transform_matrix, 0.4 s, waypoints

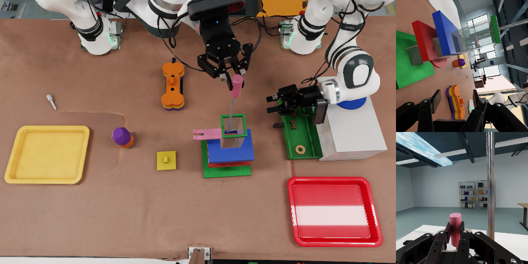R 581 93 574, 96 27 2, 27 -96 -3, 22. L 458 263 227, 13 -97 -21, -23 -24 94, 63. Camera 874 25 1039, -35 -3 -93, -1 100 -2
right matrix: -0.010 0.267 0.964 0.581 -0.029 -0.963 0.267 0.093 1.000 -0.025 0.018 0.574; gripper: 0.022
left matrix: 0.966 -0.227 0.126 0.458 0.070 -0.238 -0.969 0.263 0.250 0.944 -0.214 0.227; gripper: 0.063

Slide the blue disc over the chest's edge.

right matrix: 0.022 0.260 0.965 0.583 -0.006 -0.966 0.260 0.098 1.000 -0.011 -0.020 0.638; gripper: 0.000
left matrix: 0.965 -0.228 0.126 0.458 0.070 -0.238 -0.969 0.263 0.251 0.944 -0.214 0.226; gripper: 0.062
